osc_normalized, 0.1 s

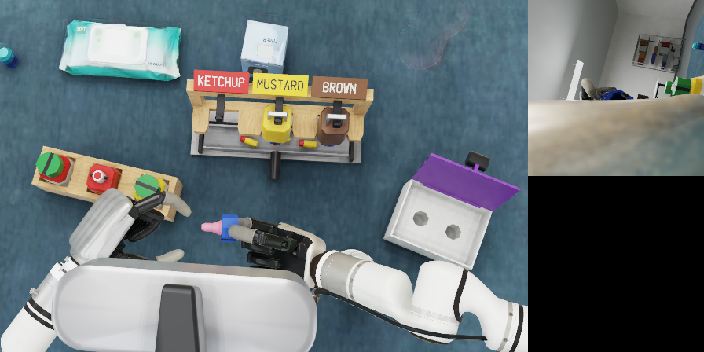R 298 72 197, 46 84 29, 25 19 -95, 36, tips -19 93 122, -34 129 145, -32 81 87, -42 81 67, -56 83 55. L 283 140 242, -5 -97 -24, 93 -13 33, 48, tips -3 90 126, 12 135 147, 18 80 84, 35 78 77, 50 82 63. Camera 205 21 1124, 18 1 -98, 5 -100 0

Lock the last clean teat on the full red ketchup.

[-0.014, 0.019, 0.025, 0.051, 0.019, 0.007, 1.00, 0.000, 0.000, 0.000, 0.000, 0.000, 0.000, 0.000, 0.000, 0.000, 0.000, 0.000, 0.000, 0.000, 0.000, 0.000, 0.001, 0.002, 0.001, 0.000, 0.000, 0.000, -0.05, 0.000, 0.000, 0.000, 0.000, 0.000, 0.000, 0.000, 0.000, 0.000, 0.000, 0.000, 0.000, 0.000, 0.000, 0.000]
